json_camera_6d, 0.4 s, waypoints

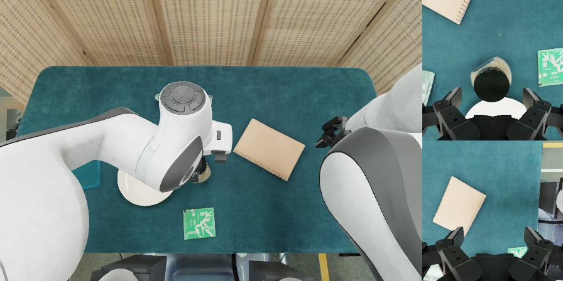R 238 54 466, 0 37 93, -4 93 -37, 85. L -41 56 640, 0 37 93, -5 93 -37, 85. Camera 762, 0 -37 -93
{"right": {"position": [0.238, 0.054, 0.466], "rotation": [0.999, 0.044, -0.012, -0.045, 0.930, -0.365], "gripper": 0.085}, "left": {"position": [-0.041, 0.056, 0.640], "rotation": [0.999, 0.046, -0.022, -0.051, 0.926, -0.374], "gripper": 0.085}}

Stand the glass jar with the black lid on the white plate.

{"right": {"position": [0.238, 0.054, 0.466], "rotation": [0.999, 0.044, -0.012, -0.045, 0.930, -0.365], "gripper": 0.085}, "left": {"position": [-0.044, 0.075, 0.691], "rotation": [0.999, 0.046, -0.019, -0.050, 0.930, -0.364], "gripper": 0.085}}
